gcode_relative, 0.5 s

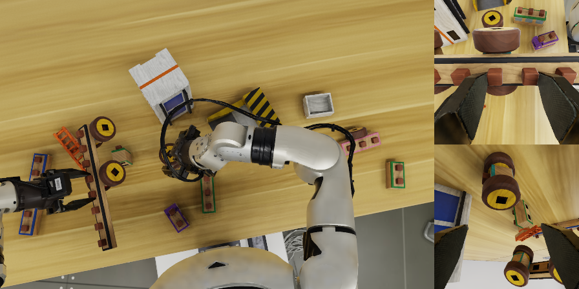R 276 55 130, 24 44 -86, -82 57 7, 72. L 230 230 174, 6 -70 -71, -100 -9 1, 45. Camera 126 -11 894, 19 -4 -98, -18 -98 0

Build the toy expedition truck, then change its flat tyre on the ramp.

T1 G91 G1 X5.4 Y10.2 Z-6.7 A-3.2 B-1.2 C3.8 S72.3
T2 G91 G1 X0.0 Y0.0 Z0.0 A0.0 B0.0 C0.0 S0.0
